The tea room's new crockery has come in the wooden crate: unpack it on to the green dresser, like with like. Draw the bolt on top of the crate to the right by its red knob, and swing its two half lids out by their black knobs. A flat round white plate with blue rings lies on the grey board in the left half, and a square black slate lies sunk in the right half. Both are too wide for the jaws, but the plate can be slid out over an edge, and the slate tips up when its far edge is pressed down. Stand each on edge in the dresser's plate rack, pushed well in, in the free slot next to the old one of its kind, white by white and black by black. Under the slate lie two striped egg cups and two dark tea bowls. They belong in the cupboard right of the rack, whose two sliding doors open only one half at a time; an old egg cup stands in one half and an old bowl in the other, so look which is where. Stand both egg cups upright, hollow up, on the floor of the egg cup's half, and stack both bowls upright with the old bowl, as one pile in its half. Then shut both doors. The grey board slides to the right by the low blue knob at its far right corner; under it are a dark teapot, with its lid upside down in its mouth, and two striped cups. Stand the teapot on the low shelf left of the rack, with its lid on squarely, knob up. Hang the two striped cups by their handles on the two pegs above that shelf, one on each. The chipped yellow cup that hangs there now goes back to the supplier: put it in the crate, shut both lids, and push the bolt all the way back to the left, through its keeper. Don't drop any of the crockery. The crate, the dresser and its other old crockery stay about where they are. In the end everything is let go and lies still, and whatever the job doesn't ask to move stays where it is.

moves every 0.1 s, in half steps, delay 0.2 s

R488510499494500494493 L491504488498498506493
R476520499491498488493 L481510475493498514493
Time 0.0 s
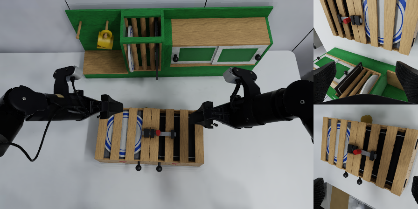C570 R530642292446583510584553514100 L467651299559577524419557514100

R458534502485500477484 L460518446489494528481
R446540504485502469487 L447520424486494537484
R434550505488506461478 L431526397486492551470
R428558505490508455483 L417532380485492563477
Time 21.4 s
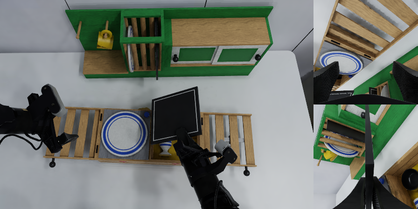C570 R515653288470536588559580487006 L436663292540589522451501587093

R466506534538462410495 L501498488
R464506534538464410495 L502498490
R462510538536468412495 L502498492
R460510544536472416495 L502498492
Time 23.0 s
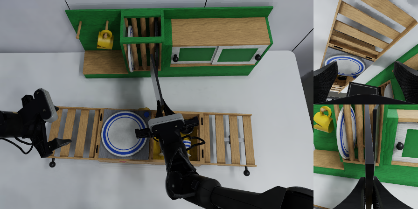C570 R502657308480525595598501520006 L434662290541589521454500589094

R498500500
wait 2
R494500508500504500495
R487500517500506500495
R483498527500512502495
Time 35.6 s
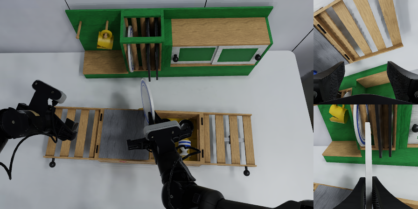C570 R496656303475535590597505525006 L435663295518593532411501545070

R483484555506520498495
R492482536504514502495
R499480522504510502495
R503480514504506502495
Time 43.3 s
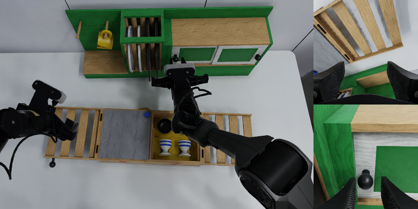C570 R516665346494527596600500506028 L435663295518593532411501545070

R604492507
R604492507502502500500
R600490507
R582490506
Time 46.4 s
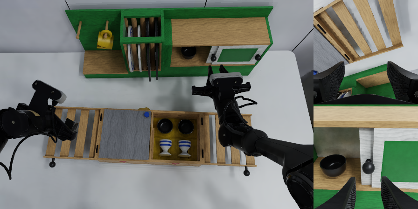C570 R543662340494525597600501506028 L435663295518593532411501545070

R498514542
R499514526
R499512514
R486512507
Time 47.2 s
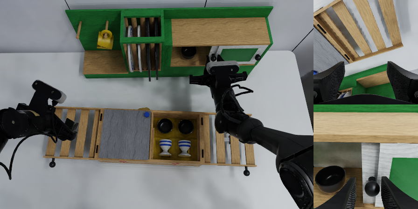C570 R540662347495525597600500505028 L435663295518593532411501545070

R396512499
R398510499496500500500
R402510500
R420510498
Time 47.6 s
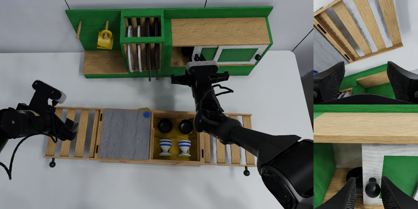C570 R525662347495525597600500506028 L435663295518593532411501545070

R436512499
R454510500
R460510500
R472510501
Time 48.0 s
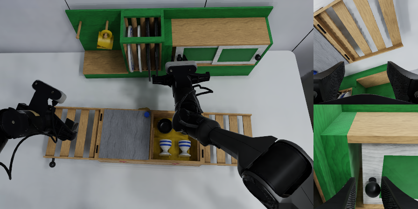C570 R514662346495526597600500505028 L435663295518593532411501545070

R482510501
R490510490
R495510478
R512510457
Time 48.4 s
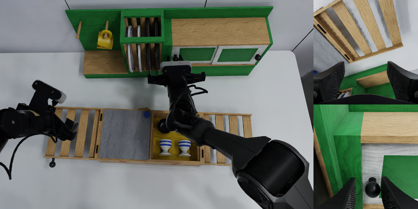C570 R512662346496526597600500504028 L435663295518593532411501545070

R527506439
R564500457502496500500
R593496478504496498500
R612498497502498496506
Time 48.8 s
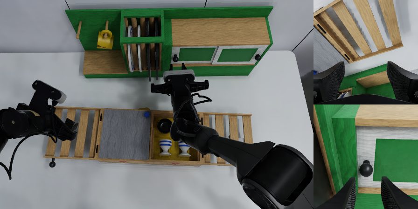C570 R516664338495527596600498506028 L435663295518593532411501545070

R624498508502500498506
R624498508502502500506
R622498506
R622500504500504502500
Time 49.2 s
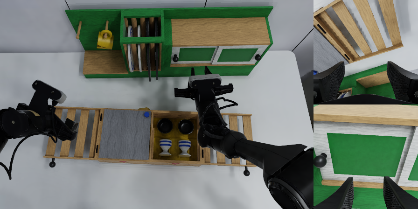C570 R536663338496527596600496505035 L435663295518593532411501545070

R624500504500506504500
R624500504500508504500
R624500504500508506500
R616500507500508506500
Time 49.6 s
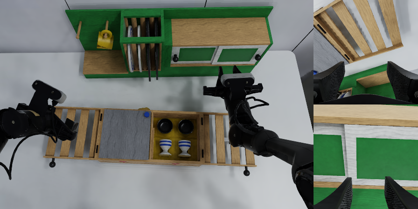C570 R558663338500526596600496501036 L435663295518593532411501545070

R608502513500506506500
R569504529
R536506544
R512508551498500502494
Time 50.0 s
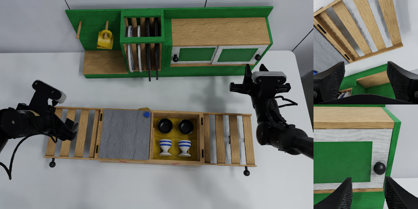C570 R576662340504525597600499496036 L435663295518593532411501545070

R502512546498500502494
R501514530
R501514516
R502514508
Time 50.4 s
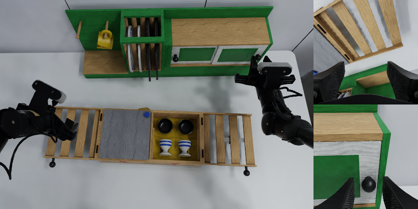C570 R577662347504524597600499496031 L435663295518593532411501545070

R502512506
R488512505
R476510503
R450506500
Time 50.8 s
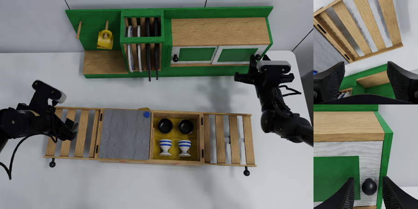C570 R577663348504525597600499496031 L435663295518593532411501545070

R424504499
R406502498
R400502497
R402502498
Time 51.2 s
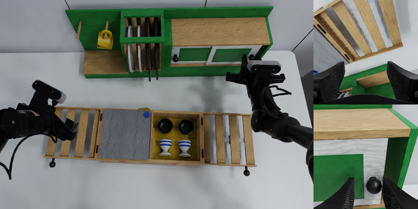C570 R567663348504526597600500496031 L435663295518593532411501545070

R406502498
R424502499
R440502499500500500500
R456500500
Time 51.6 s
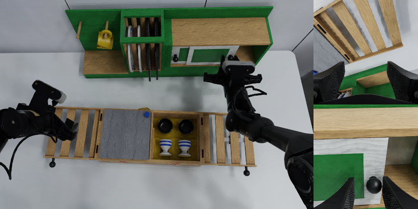C570 R551663347504526596600500496031 L435663295518593532411501545070

R464500500
R478500499
R488500499
R490500492
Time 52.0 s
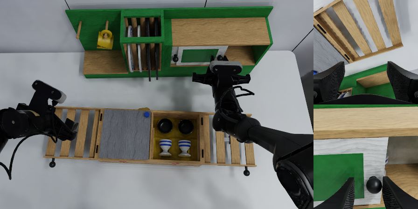C570 R546663347505526596600501495031 L435663295518593532411501545070

R493500484
R502500464
R508500446
R510496450
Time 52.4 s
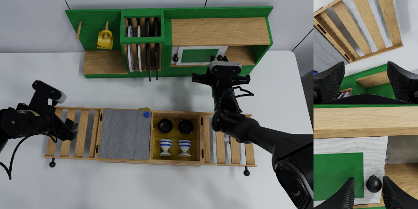C570 R546664345505527596600500495031 L435663295518593532411501545070

R512490462
R505488478
R501490488
R498492494
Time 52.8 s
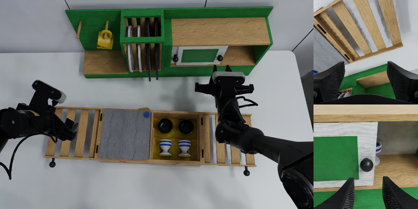C570 R548664339505527596600499495031 L435663295518593532411501545070

R498492494
R498492494
R498494494
R498494496
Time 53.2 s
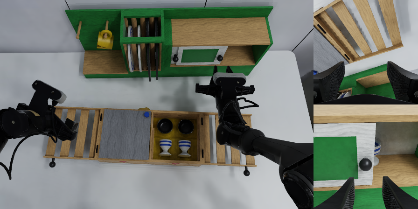C570 R548664338505527596600499495031 L435663295518593532411501545070

R498496498
hold
hold
hold
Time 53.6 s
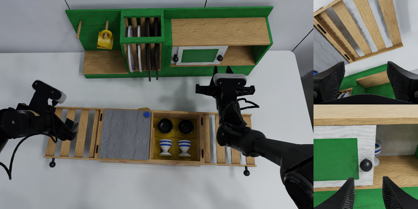C570 R548663338504526597600500496031 L435663295518593532411501545070

hold
R494502490490494510500
R487506477479490517500
R480512463467486527500
R476518453459484530500
R467524434442482535505
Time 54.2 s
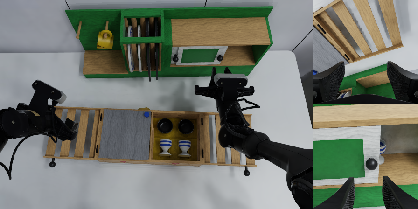C570 R545662335497533594600507501031 L435663295518593532411501545070

R458526418428478539505
R450530402416478534506
R447528395409480528500
R443520395407482514505
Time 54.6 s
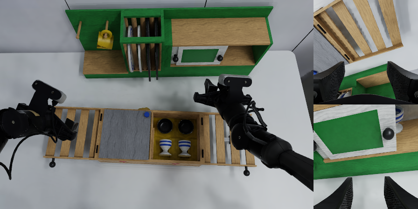C570 R539665323477561576595530505037 L435663295518593532411501545070

R447516393404486504500
R453516392405486484505
R451516388405484472500
R455532388412484456505
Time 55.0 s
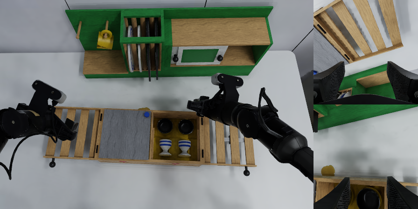C570 R530667307468588535593535496042 L435663295518593532411501545070

R463544390420486446500
R478564415442490453500
R489578437462494466500
R498568464479498481500
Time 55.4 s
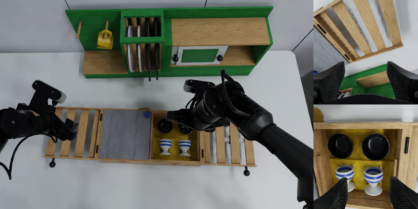C570 R521673291490599492599510495047 L435663295518593532411501545070

R501554482490498492500
R502532490494500496500
R502520492
R502514494
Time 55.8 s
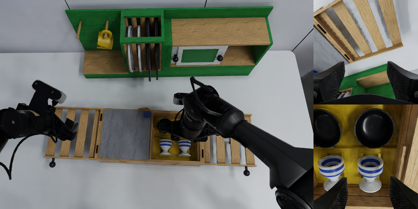C570 R521682287497599486600503496047 L435663295518593532411501545070

R504512492494500496500
R504510492494500496500
R502508494
R502504494
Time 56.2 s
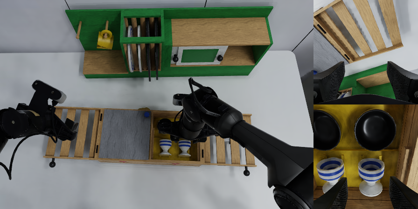C570 R521683287497599485600502496047 L435663295518593532411501545070

R502500496
hold
hold
hold
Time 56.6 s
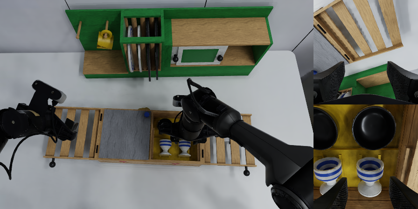C570 R521684286498599484600501496047 L435663295518593532411501545070

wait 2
R500510502
R500522502
R500538502498500500500
R500552502
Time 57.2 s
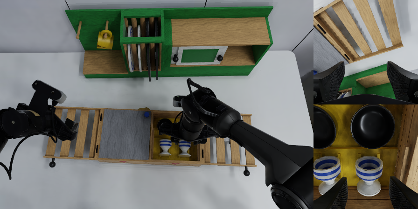C570 R521685286499599483600500496047 L435663295518593532411501545070

R502552500496500498500
R502546500
R502528500
R502514500
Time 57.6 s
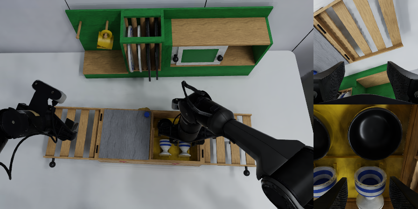C570 R521692286500598482600499496047 L435663295518593532411501545070

R502508500
R502506500
R502506500
R502504498
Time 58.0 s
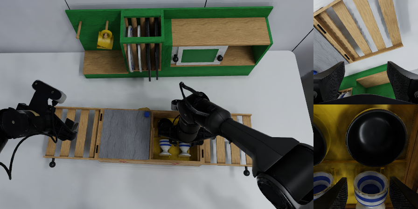C570 R521693286500598482600499496047 L435663295518593532411501545070

R502504498
R502502498500500500481
R500500500500500500481
R500500500500500500490
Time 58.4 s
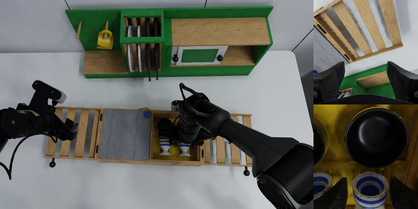C570 R521694286500598482600499496038 L435663295518593532411501545070

R500500500500500500491
R500500500500500500491
R500498502500500500491
R500486500
R500472500
R502442502504502500490
R500414506510502500490
R509384528536500506490
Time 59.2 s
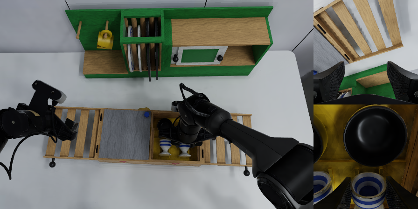C570 R522692285501598481600498497038 L435663295518593532411501545070

R520368549560498511490
R547398572579490520490
R566434589591484526490
R581464602597480526490
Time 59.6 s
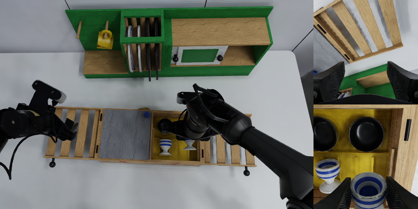C570 R525674291495600506600505498038 L435663295518593532411501545070

R589470608599478523490
R589468610597478516490
R589462610598478510490
R587458608594482506490
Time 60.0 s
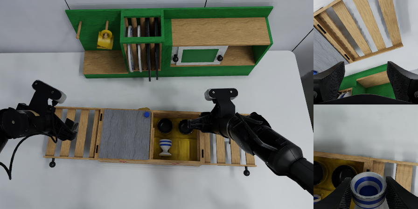C570 R541672306481584551598515513038 L435663295518593532411501545070

R589458606592484504490
R587462604588486502490
R588464600588488504490
R558468599572490503490
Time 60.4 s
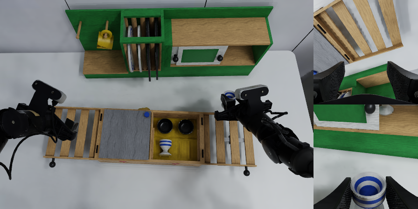C570 R557669323474550583596508526038 L435663295518593532411501545070

R529470599558492503490
R502470586536494502490
R487474565522496501490
R486480539512496501490
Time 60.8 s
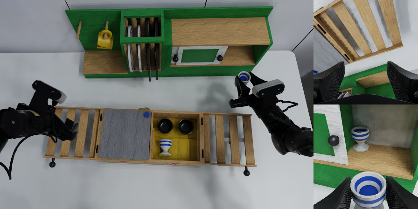C570 R565668338470523593595501530038 L435663295518593532411501545070

R489482522508498500490
R493484512506498500490
R494484510506498500490
R494484510506498500490
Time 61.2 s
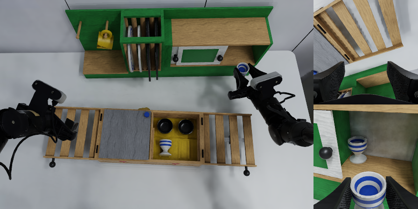C570 R565668341469520593595501531038 L435663295518593532411501545070

R494484510506498500490
R496488506
R496492504
R496494502
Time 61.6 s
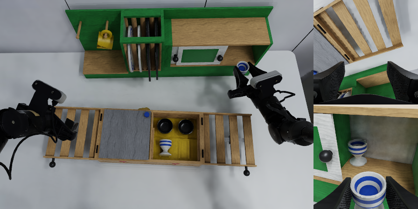C570 R565666342469519593595500531038 L435663295518593532411501545070

R498496502
hold
hold
hold
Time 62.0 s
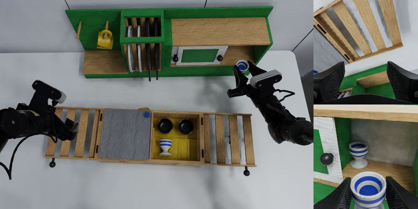C570 R564666343469518593595500532038 L435663295518593532411501546070

hold
R496500510
R491500522500500502490
R486500535
R484504545496500504490
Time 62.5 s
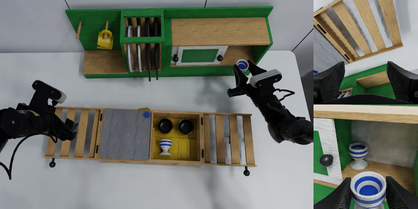C570 R563665344468516593595499532038 L435663295518593532411501546070

R484506551494502506490
R483506555494502506490
R486508551494502506490
R486508549496504506490
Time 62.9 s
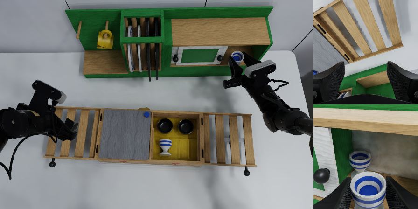C570 R560665352467516593594500534038 L435663295518593532411501546070

R492514534496504506490
R497518522496504504490
R502516510496504504490
R504510504496504502490
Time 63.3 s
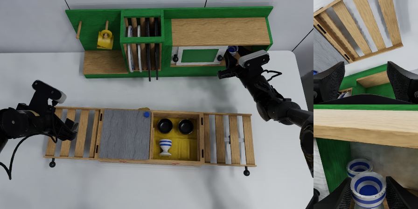C570 R557666358466516593594501534038 L435663295518593532411501546070

R504506502496502502514
R504504502496502502510
R504504502496502502505
R504506500
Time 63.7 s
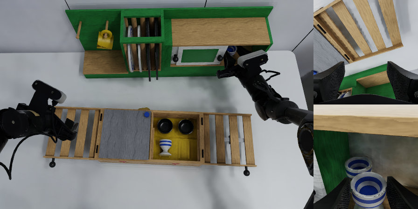C570 R557667359467516593594502533047 L435663295518593532411501546070

R504506500
R504502500
R502500500
hold
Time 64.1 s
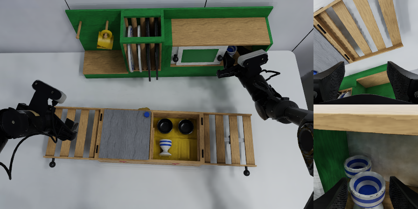C570 R558668359467517593595503533047 L435663295518593532411501546070

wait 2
R505498488
R507498478
R512496457
R519496441
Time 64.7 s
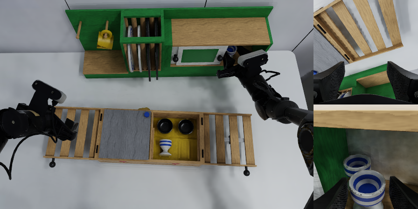C570 R558668358467518593595504532047 L435663295518593532411501546070

R528490421
R530486409502500498500
R497490396478500495500
R459496390456500494500
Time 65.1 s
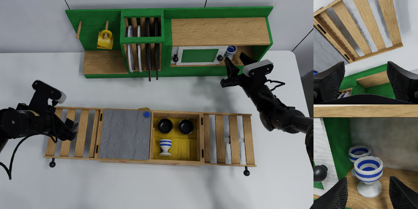C570 R561667347468519593595506532047 L435663295518593532411501546070

R421506388436502493500
R397520387424504497500
R391526387416508498500
R393530383412512498500
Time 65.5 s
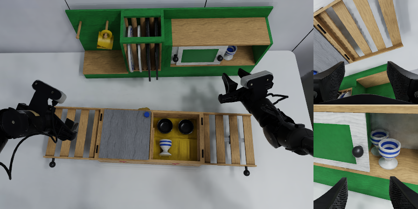C570 R550665331469544584595510530047 L435663295518593532411501546070

R393524385410514496500
R391516387408516494500
R393514385404516488500
R393516381403516484500
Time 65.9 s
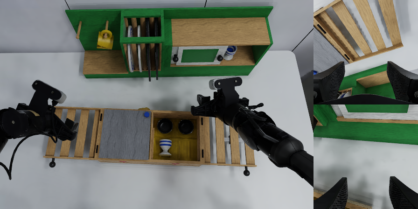C570 R531668314474579555597519517047 L435663295518593532411501546070

R398528377401514475500
R404536377401514471500
R430558401423510474500
R453576424447506480500
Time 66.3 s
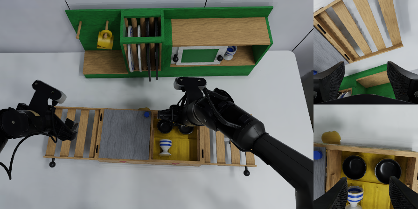C570 R512670297486599510599514500047 L435663295518593532411501546070

R478574453471502487500
R491560474486502493500
R497534488494500498500
R500520492
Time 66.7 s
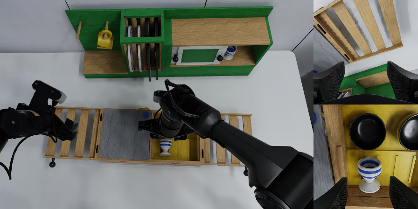C570 R506681288495599488600504496047 L435663295518593532411501546070

R502516492
R502514490
R504514490
R504514490
